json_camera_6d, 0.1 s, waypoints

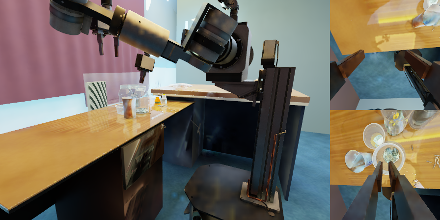R -157 -193 1155, -23 96 16, 52 -2 85, 10. L -239 -245 736, -2 97 22, 53 -18 83, 74. Camera 290, 0 -97 -23
{"right": {"position": [-0.157, -0.193, 1.155], "rotation": [-0.825, -0.278, 0.493, 0.518, -0.022, 0.855], "gripper": 0.010}, "left": {"position": [-0.239, -0.245, 0.736], "rotation": [-0.851, -0.130, 0.510, 0.526, -0.181, 0.831], "gripper": 0.074}}

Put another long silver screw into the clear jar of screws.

{"right": {"position": [-0.147, -0.201, 1.155], "rotation": [-0.824, -0.282, 0.492, 0.519, -0.025, 0.854], "gripper": 0.009}, "left": {"position": [-0.239, -0.245, 0.736], "rotation": [-0.851, -0.130, 0.510, 0.526, -0.181, 0.831], "gripper": 0.074}}
